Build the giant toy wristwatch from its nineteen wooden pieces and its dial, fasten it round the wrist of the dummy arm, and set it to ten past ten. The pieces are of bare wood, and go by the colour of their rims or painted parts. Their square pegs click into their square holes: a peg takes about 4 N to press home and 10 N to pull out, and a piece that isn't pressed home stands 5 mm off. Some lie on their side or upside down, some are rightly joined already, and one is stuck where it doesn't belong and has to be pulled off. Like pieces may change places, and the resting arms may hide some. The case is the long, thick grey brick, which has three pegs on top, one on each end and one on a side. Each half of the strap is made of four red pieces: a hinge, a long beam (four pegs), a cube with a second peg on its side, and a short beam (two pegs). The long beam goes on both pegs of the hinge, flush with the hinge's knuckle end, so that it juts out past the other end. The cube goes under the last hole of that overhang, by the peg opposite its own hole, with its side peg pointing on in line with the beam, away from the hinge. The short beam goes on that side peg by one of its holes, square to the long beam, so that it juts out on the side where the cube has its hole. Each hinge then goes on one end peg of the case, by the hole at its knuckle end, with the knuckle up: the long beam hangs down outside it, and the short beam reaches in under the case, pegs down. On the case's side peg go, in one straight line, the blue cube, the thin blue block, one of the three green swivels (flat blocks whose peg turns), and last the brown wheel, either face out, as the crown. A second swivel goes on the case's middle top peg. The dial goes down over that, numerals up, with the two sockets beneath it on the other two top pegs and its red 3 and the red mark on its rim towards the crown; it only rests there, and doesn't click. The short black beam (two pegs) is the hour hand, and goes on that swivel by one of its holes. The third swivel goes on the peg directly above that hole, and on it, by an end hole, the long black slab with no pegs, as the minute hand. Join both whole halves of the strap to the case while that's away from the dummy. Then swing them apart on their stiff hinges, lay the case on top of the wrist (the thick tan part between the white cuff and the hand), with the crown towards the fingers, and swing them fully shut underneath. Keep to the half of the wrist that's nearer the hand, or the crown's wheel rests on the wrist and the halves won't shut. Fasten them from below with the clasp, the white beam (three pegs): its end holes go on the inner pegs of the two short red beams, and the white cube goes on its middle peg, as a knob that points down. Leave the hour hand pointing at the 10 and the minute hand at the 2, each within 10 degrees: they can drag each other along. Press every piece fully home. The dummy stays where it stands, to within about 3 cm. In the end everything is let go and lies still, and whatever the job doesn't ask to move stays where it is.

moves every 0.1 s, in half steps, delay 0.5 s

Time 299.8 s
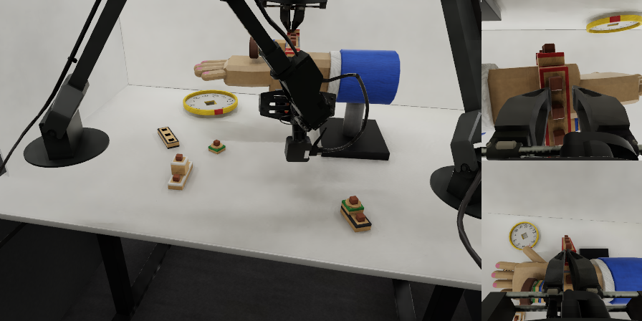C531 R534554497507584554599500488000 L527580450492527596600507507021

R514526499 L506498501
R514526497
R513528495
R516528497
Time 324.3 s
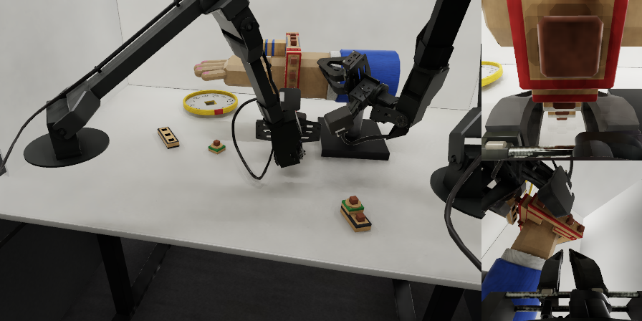C531 R547562454438481576466419452011 L533602475511502599401499511031

hold
hold
hold
L501502496
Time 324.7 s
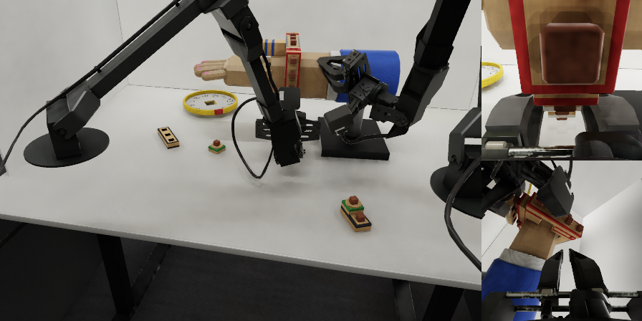C531 R547562454437481576467419452011 L533601475511501599401500511031

L500502498
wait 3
R506504480512496489500
R513508463522492477500
R524518440534490465500
R536528425538490455500
R534534417541486453500
R532538416539484453500
R526542429541484453500
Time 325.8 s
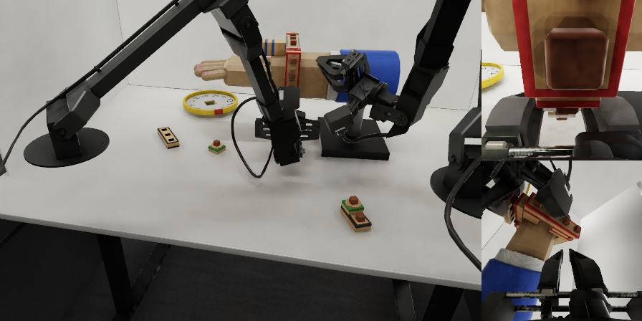C531 R546560452434478572464426444011 L532601475511502599401500511031

R521548445541484451500
R516556460541484451500
R515558472543484450500
R516560480543484450500
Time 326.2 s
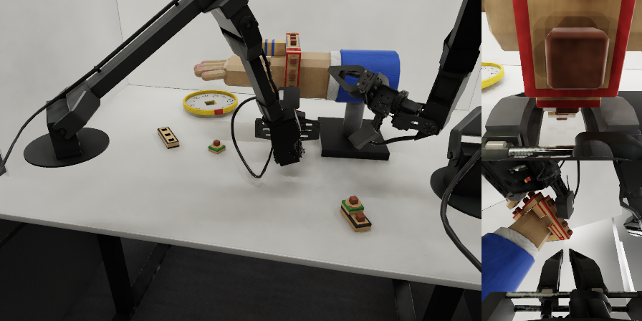C531 R552563440422481560451458424011 L532601475511502599401499511031

R517560482543486450500
R514562491545486450500
R512566498545486450500
R508574517546484448500
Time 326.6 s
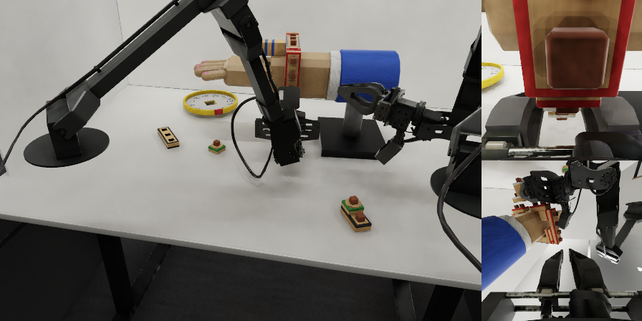C531 R554570432413491548453496412011 L532601475511502599401499511031

R504580530546484448500
R501584543547484450500
R494588548547484450500
R493578544540486455500
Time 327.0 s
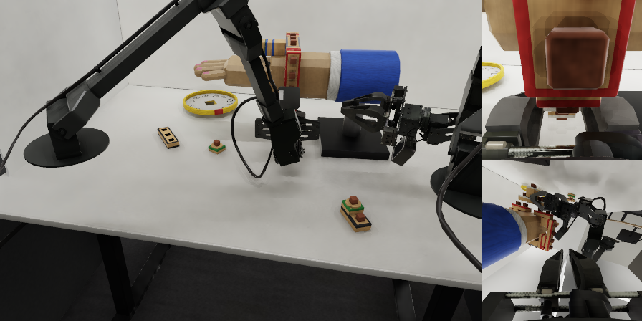C531 R556579430408507538466535413011 L532601475511502599401499511031

R496568540535488462500
R499542523522492477500
R500524510510496490500
R500512502
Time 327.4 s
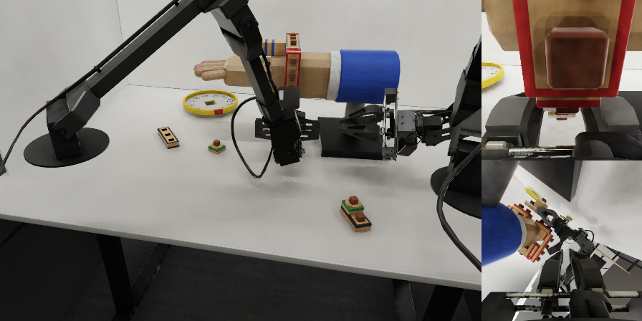C531 R556593437409525534490566425011 L532601475511502599401499511031

R500508500
R500508500
R500508500
R500506500
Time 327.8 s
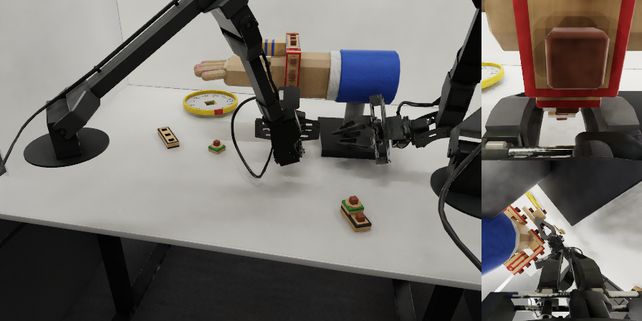C531 R556600441412534534505576435011 L532601475511502599401499511031

hold
hold
hold
hold
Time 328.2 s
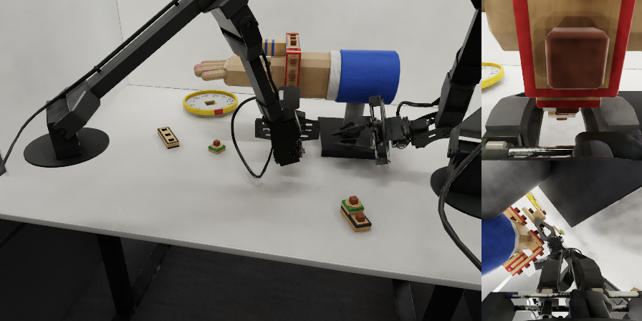C531 R556601441412535534506577436011 L532601475511502599401499511031

L502498498502502500490
L503496495504502499490
L503498493504504499490
L504498491504504499490
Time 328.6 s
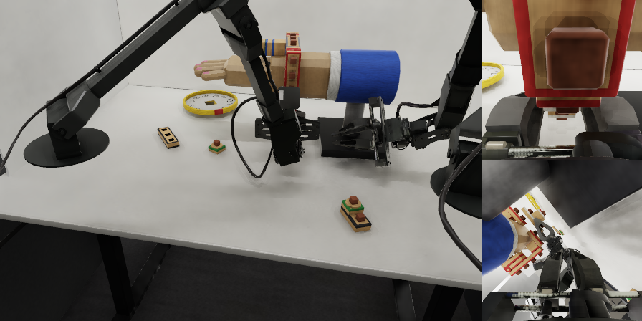C531 R556601441412535534506577436011 L532601475511502599401500511031

L503500493
L501500496
L498502498
L500500498
L500498498
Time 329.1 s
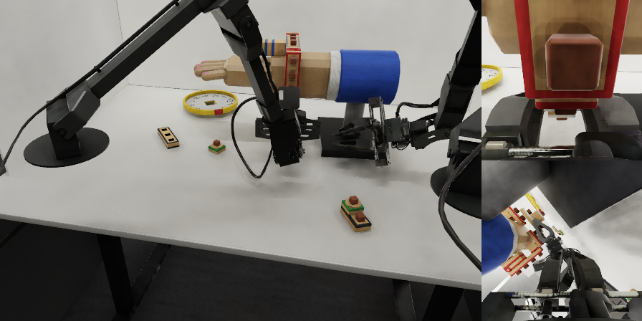C531 R556601441412535534506577436011 L533600475512499599401501512031

L500496498
L500494498
L500494498
L502492500
L502490500
L502490500
L502488500
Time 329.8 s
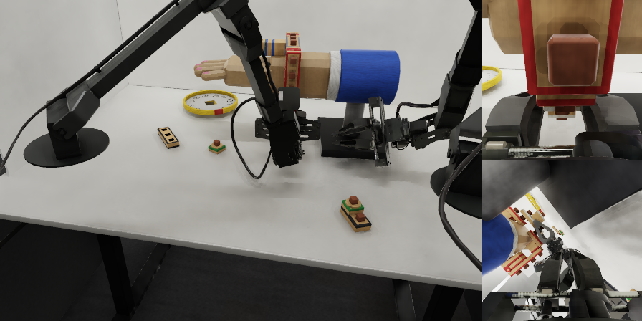C531 R556601441412535534506577436011 L533600474513499599401500513031

L500490500
L500490502
L500492502
L502492502
L502490502
L502492502
L500494502
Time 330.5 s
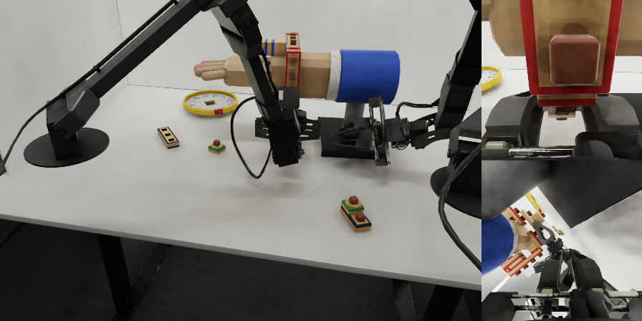C531 R556601441412535534506577436011 L533600473513499599401500513031

L500492502
L504492501502504500490
L506492501502506500490
L505492503502508498490
L499502506500510500490
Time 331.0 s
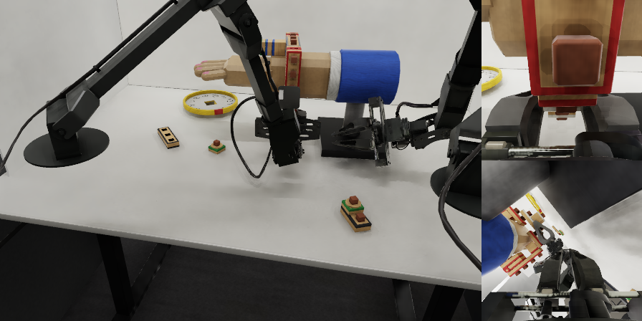C531 R556601441412535534506577436011 L533600474513500599401499513031

L495502507500504500490
L491502506500498500490
L491502504500492498490
L490502500500488498490
L495502497500488500490
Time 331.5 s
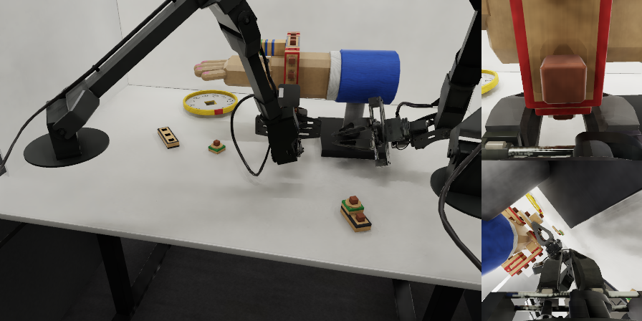C531 R556601441412535534506577436011 L534598474517499599401499517031

L501502494502490500490
L509502494502490500490
L513504495502490500490
L512506500
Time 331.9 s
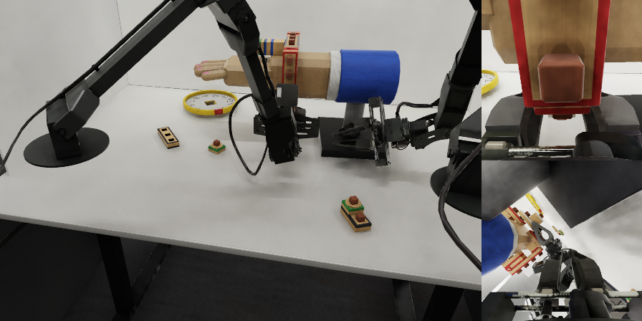C531 R556601441412535534506577436011 L532598474514499599401500514031

L512510500
L507512503502506502490
L503512505502508502490
L500512500502512502490
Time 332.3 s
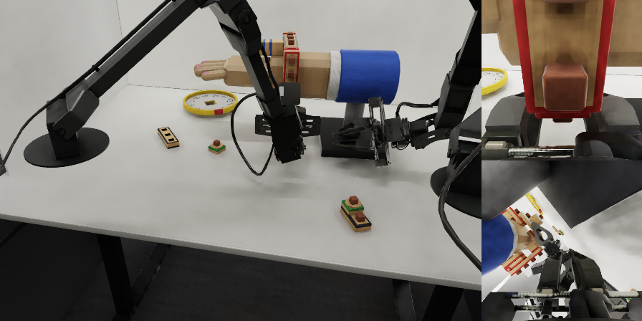C531 R556601441412535534506577436011 L532597474507500600400500507031

L497512496500514502490
L499510494500508502490
L501510494
L501512496
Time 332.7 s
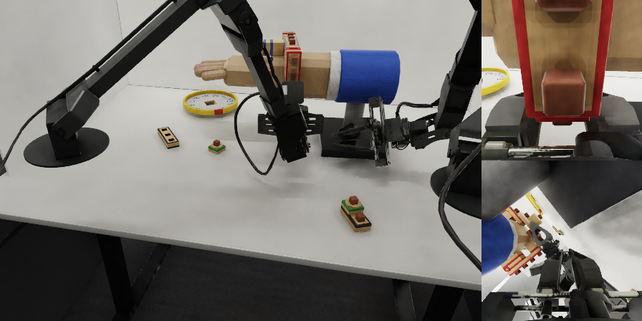C531 R556601441412535534506577436011 L533597474507499600400501507031

L502512500
L500512500
L502510498
L500510498
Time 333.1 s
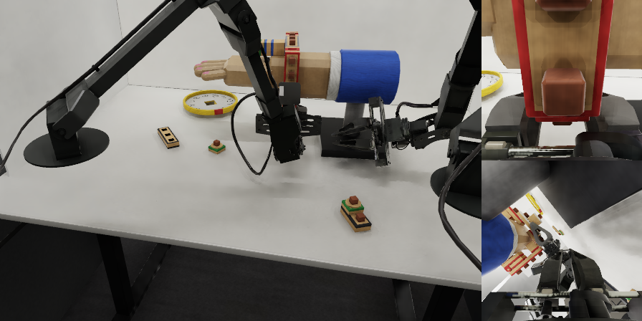C531 R556601441412535534506577436011 L533597474512498599401500512031

L500512500
L502512500
L502510498
L500510498
L500510498
L500510498
L500510498
L500508498
L498508500
L498508500
L498508498
L498508498
L498506498
L498506498
L498506500
L496506501
L498504498
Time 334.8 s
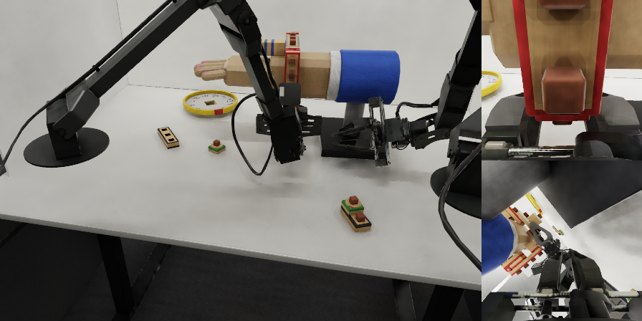C531 R556601441412535534506577436011 L533597474513497599401501513031

L498504498
L498504498
L498506498
L498504498
L496504501
L500498500
L505488503502502498490
L507478503
L507468505503500495490
L509462504505500497490
L511454504507500496490
L513454505509500494490
L515450505510502490490
L513448505508500488490
L513452505505500487490
L513450505504500489490
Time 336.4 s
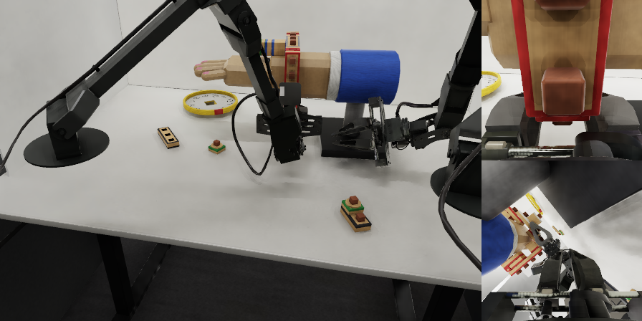C531 R556601441412535534506577436011 L534597474513498599401500513031

L511452504505500493490
L511450504507500493490
L509450504509500492490
L505464503507500494490
L502476502504500497490
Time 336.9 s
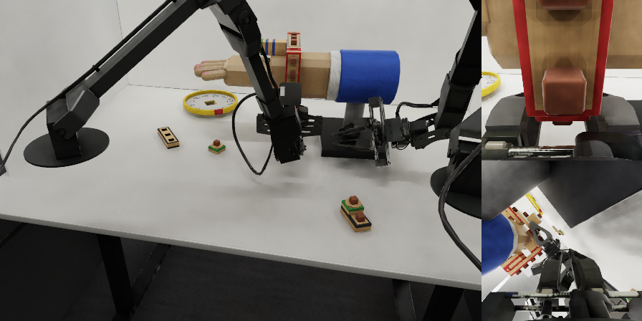C531 R556601441412535534506577436011 L534597474513498599401501513031

L500486500
L498494500502500500490
L496498501500500500490
L494504499
L494508499498498502490
L494512499
L492514500
L491518498
L491518498496500503490
L489522498
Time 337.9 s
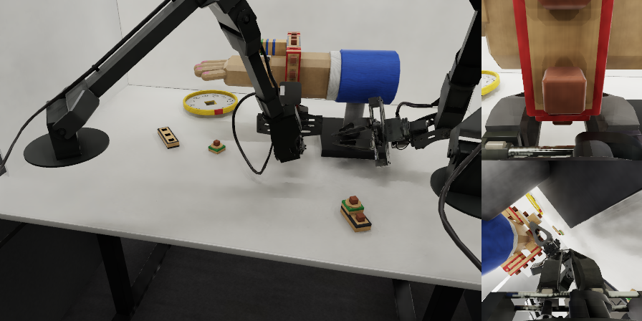C531 R556601441412535534506577436011 L534597474514499599401501514031

L491520498
L491522498
L492518500
L492518500
L492518500
L494514499
L494514499
L492514500
L494514499
L494514499498498502522
L494512499498498502522
L494512499498498502519
hold
L502496500
L502496500
L502496500
R506482480500500500518 L499496476
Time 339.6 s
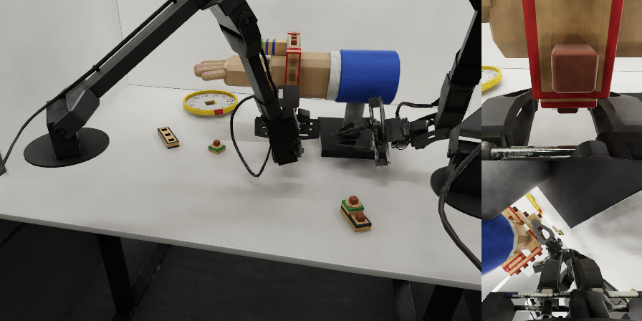C531 R556601441412535534506577436011 L533600474513501599401500513051

R512466461500502500518 L496498450
R500436441500502500511 L494498411
R484416430 L493494387
R468418433505488495500 L475470387493498493500
R464430444510478490500 L455448399487494486500
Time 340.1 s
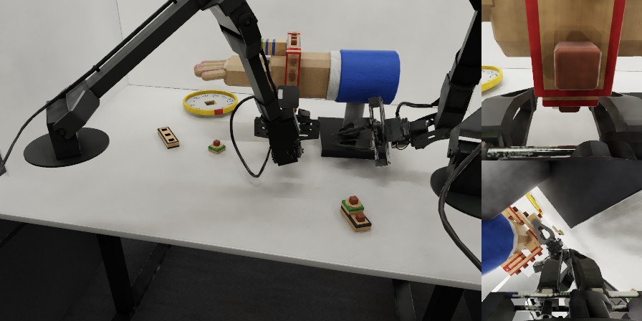C531 R556600440412535533506577436022 L531600473512500599401499512052

R467454458516470487500 L433424430478488480483
R475472468519466484500 L418416449473486477483
R485484475519464484500 L411410463468484474489
R488486482521462483500 L409412464466484474500
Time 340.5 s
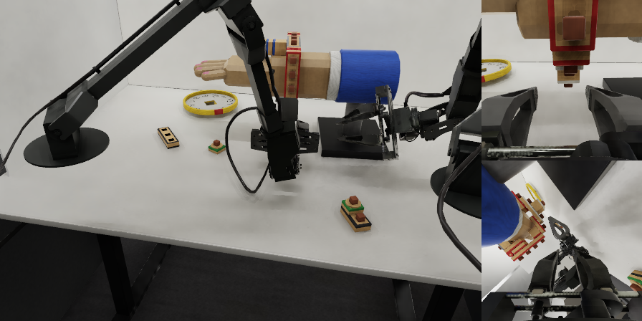C531 R555588431413535534508578438028 L529601456512502599401499512052

R492486489523462483500 L409414464466484474500
R492488491525462481500 L409416464467484476500
R493488493525462481500 L411420465467484476500
R493488493525462481500 L414424467467486476500
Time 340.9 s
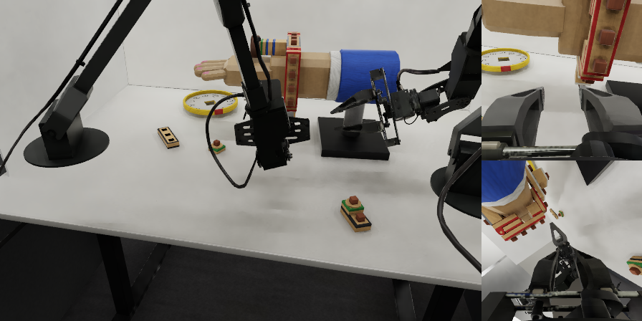C531 R550582425411541521525582449028 L516587446505515599401513503035

R493486493525462483500 L419436474467486476500
R494488493525462483500 L423448481465484477500
R494488493525462483500 L431466500465484477500
R493488495525462483500 L437480513467484476500
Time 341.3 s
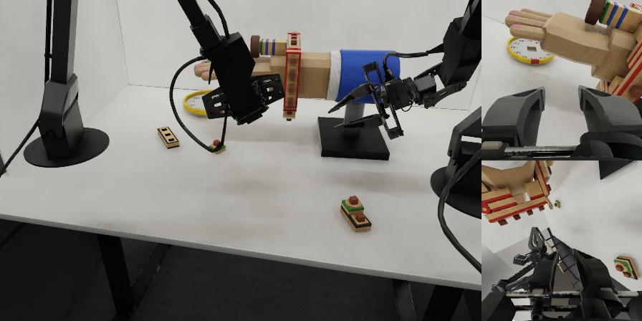C531 R549580423413548507544584467028 L500571440499534594405528488035

R495486495525462483500 L444494526467484478500
R495486497523462483500 L451500530467484478500
R495488497523462481500 L455502532467484476500
R495488497525462481500 L460498535468484474500
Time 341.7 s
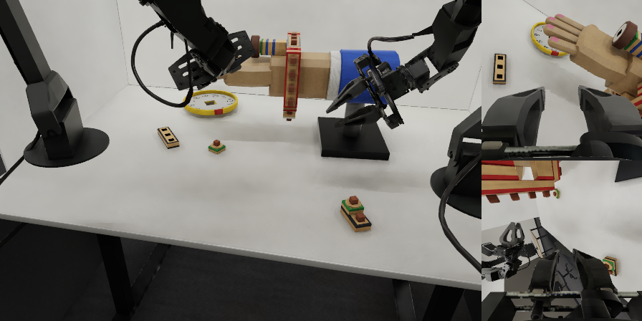C531 R548579421418557495557581490028 L487560436498553584411538474035

R493486497525462483500 L465494538468484474500
R494486499525462483500 L465494540468482474500
R494486501525464483500 L465494540470482472500
R494486499525464483500 L466494542470482472500
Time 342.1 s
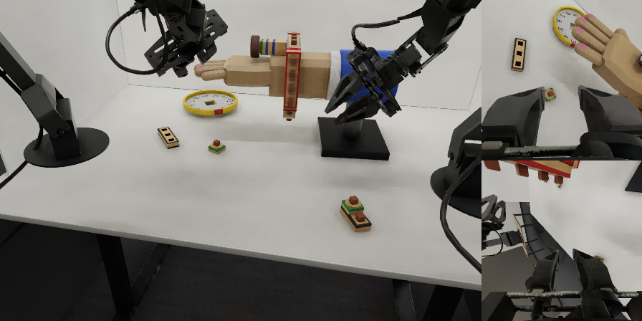C531 R547577420427566485565575514028 L476560440498570571420542457035

R494486499525464483500 L464494544470482472500
R494486501527464482500 L465496548470480472500
R494488501525462483500 L469508555468480472500
R495488503525462483500 L472518563468480474500
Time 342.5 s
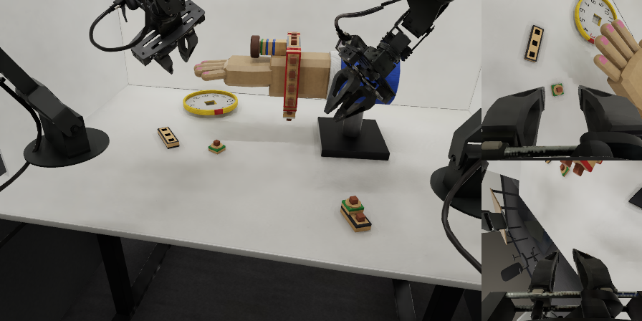C531 R546575418439576479566564538028 L468560445502583555431542441035

R495486503525464483500 L480538580468482474500
R493486504525464485500 L486552593470482474500
R493484504527464484500 L492564602470482474500
R493486504525464483500 L494570609470482475500
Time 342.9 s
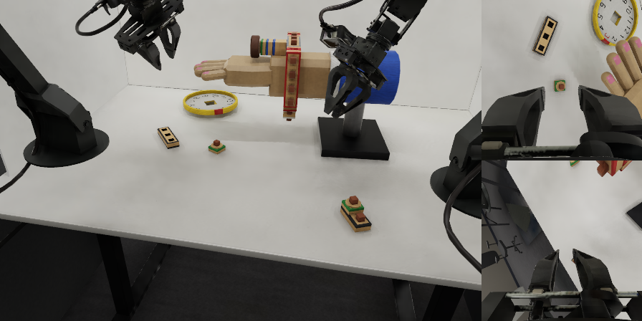C531 R546573416452585477561551560028 L461560451511591539444538426035

R493486504525464483500 L494574611470482475500
R493486504525464483500 L494578611470482475500
R493484506525464485500 L492576612470482475500
R491486504525464485500 L492574612472484475500
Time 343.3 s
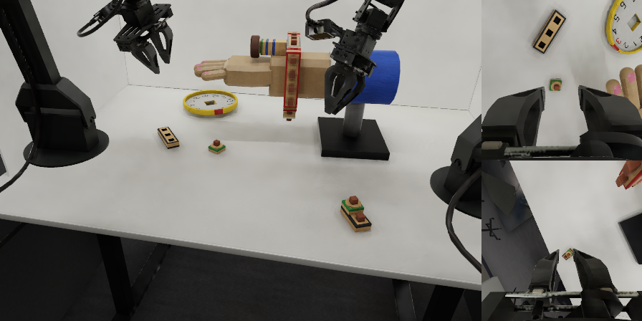C531 R545572415466592480550536579028 L458568465522595521458529414035

R491488504523466485500 L498574611473484477500
R492488502523466485500 L503574612473482477500
R494490501520472486500 L533566593480486484500
R494494499516474489500 L560558575489490488500
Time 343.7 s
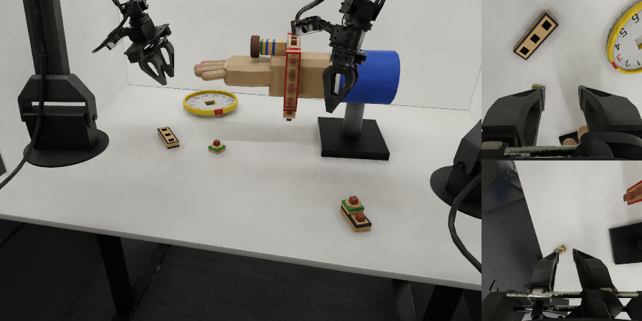C531 R544570414480597486534520592028 L458582482534594505471515406035

R498498498512478489500 L576540554499496494500
R498498498512480489500 L583528538
R498500498509488492500 L556510525
R498504500504494497500 L526496519
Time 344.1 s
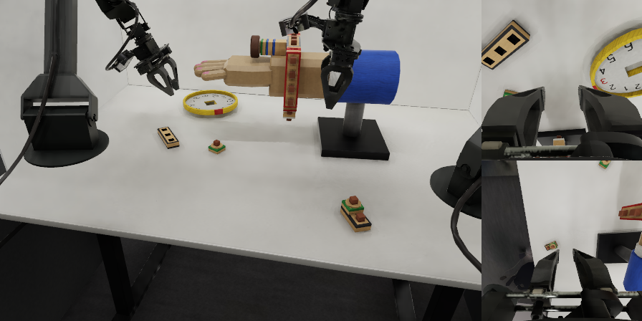C531 R543567415490599497516505599028 L459596499546588492481501402035

R498506500 L503492516
R500506500 L499490516
R498504500 L497492515
R500504502 L499490516
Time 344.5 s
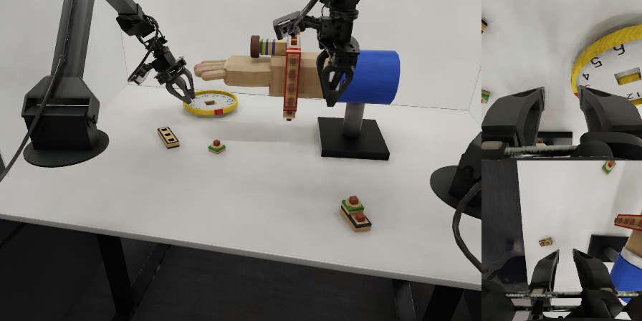C531 R543566414496600503504497600028 L471603505548587489481498402035

R500504502 L499492513
L497496507
L497498505
hold
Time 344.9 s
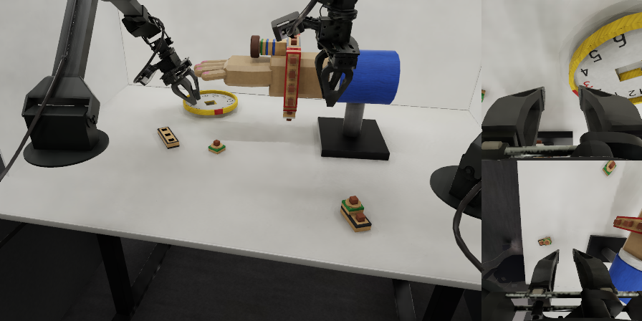C531 R543566414496600503503497600028 L471603505548587490481499402035

hold
hold
hold
hold
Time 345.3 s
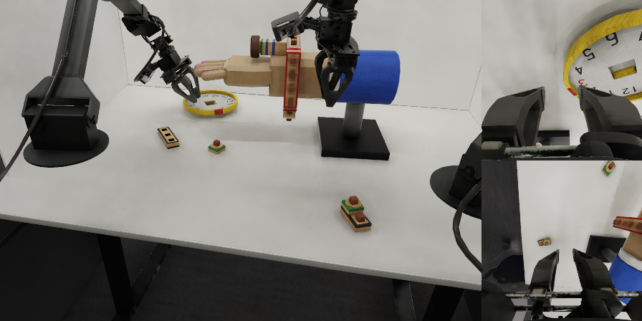C531 R543566414496600504503496600028 L471602507549587492482500402035

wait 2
L510516498
L520530498498498500500
L525536495
L523526493
L524518495
L519518494
L517518494
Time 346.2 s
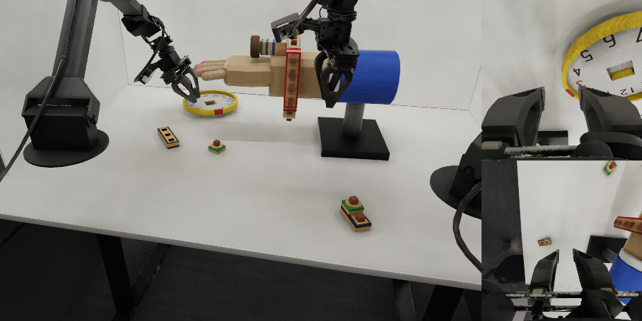C531 R543567414496600503503497600028 L471604507549587493484500401035

L517516494
L517514492
L515512493
L517514492
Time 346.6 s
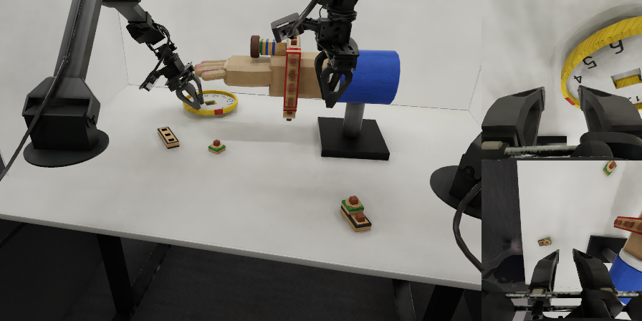C531 R543567414496600503503497600028 L474608507549587492484500401035

L517514492
L515512493
L511506494
L509504494
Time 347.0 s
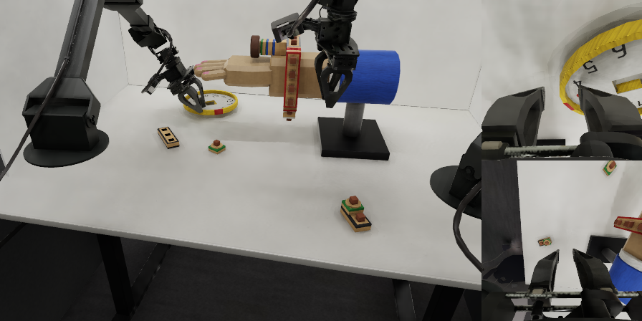C531 R543567414496600503503497600028 L475611507549587493485500401035

L507502494
L507502494
L509502494
L507504494
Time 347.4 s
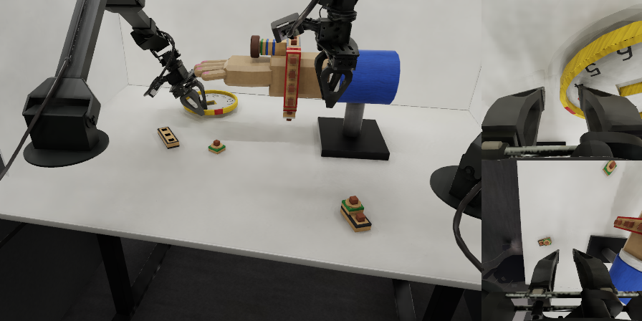C531 R543567414496600503503497600028 L476612507549587492485500401035

L505502495500502500465
L503502495500500500465
L499502496498500500479
L500498500500500500494
L500500498500500500494
L500498500500500500494
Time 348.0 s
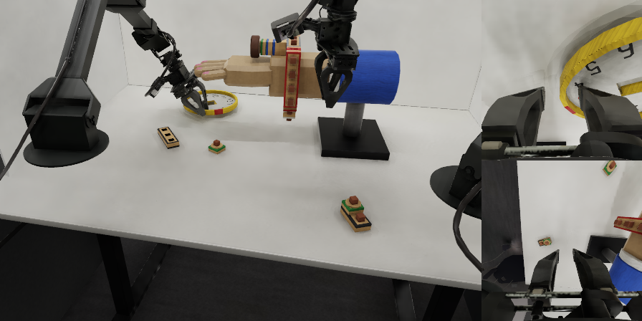C531 R543567414496600503503497600028 L477612507549587492484500401021

hold
hold
hold
hold
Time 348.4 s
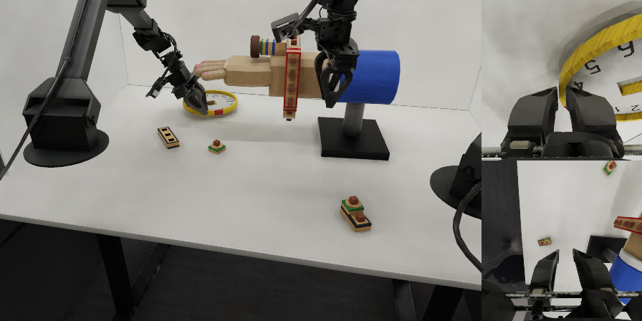C531 R543567414496600503503497600028 L477613506549587492484500401006

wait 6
L496476499
L494452499500502500494
L481418498500508502494
L468388503504512501494
L454370505506518501494
L442366508508520500494
L438364505509522502494
L439366502507522503494
L442366498507524503494
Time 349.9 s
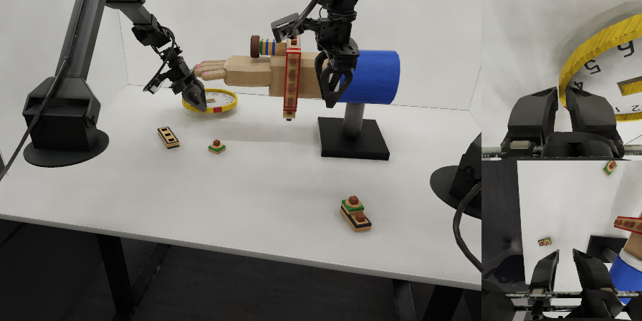C531 R543567414496600503503497600028 L476605503547587486478496402006

L442368494508526500494
L446368485509528502494
L448370476507530503494
L463380459507534503494
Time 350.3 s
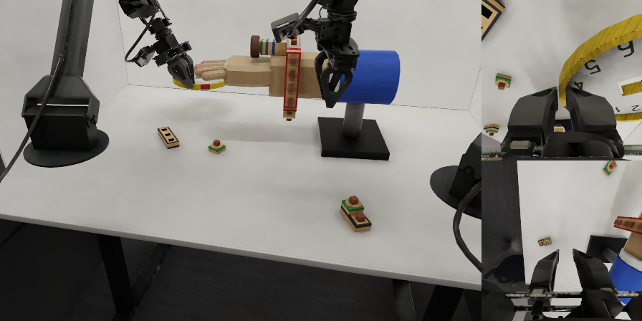C531 R543567414496600503503497600028 L467586501544587479465495406006

L477390446507538503494
L490404433505538503494
L498418423503538504494
R492498500502494498500 L507430415500540502495
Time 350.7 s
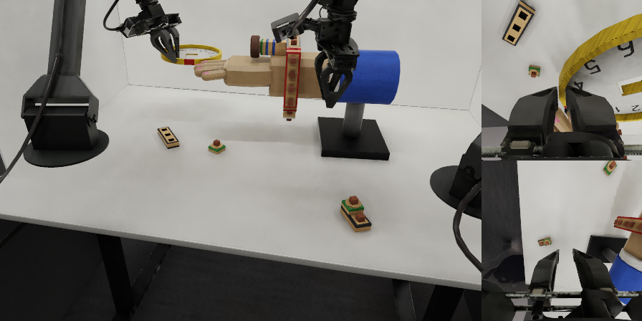C531 R543567414496600503503497600028 L458567497539588471449495414006

R484494499501490496500 L509432412500540502494
R468488503505478493500 L517448405500540502494
R454480503507470493500 L521462402501538504495
R442474506509464492500 L537492401501536504494
